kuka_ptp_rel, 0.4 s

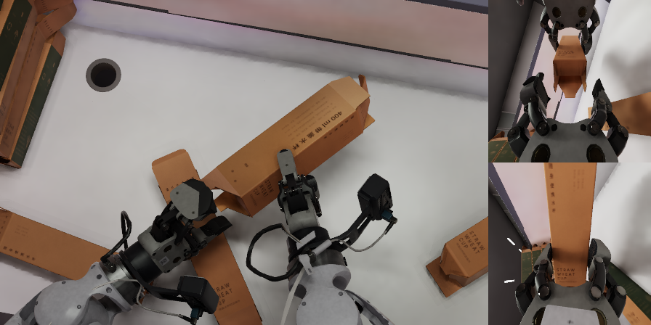R joints -70 -53 35 -121 35 28 -39, 427 -41 198, 86 35 -36, -26 -31 -91, 67. L joints 104 -65 -64 -110 145 8 13, 354 50 190, 75 -66 -1, -27 -30 -92, 85. Camera 205 -19 1293, 19 4 -98, 19 -98 0

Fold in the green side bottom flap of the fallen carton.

R: GRIP(63.0)
L: PTP_REL {A1 -1.33, A2 -0.64, A3 0.51, A4 0.67, A5 -0.04, A6 -0.73, A7 -0.14}
L: GRIP(36.3)
